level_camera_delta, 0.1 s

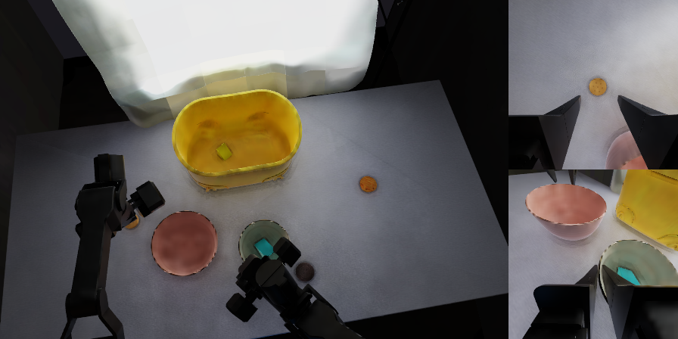R -14 941 191, -51 64 57, 65 -15 75, 6. L -296 935 295, -14 97 19, 81 0 58, 56. Camera 996, 0 91 41, 100 0 0

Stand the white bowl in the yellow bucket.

R501491499500500500494 L500500500500500500501
